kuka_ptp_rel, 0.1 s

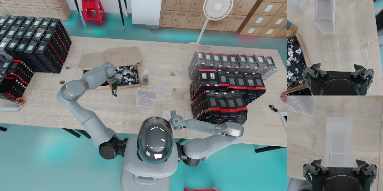R joints -7 32 -69 130 124 -18 70, 308 -170 72, 25 3 -97, 14 -99 0, 102. L joints 114 50 -52 -88 -50 7 60, 495 292 257, -1 -13 -99, -99 14 -1, 101. Camera -124 40 1395, 47 3 -88, 8 -100 1

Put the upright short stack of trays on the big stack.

R: PTP_REL {A1 1.01, A2 0.07, A3 -1.09, A4 0.00, A5 0.20, A6 0.46, A7 -0.37}
L: PTP_REL {A1 0.00, A2 0.01, A3 0.00, A4 0.08, A5 0.00, A6 -0.06, A7 0.05}
L: GRIP(101.4)
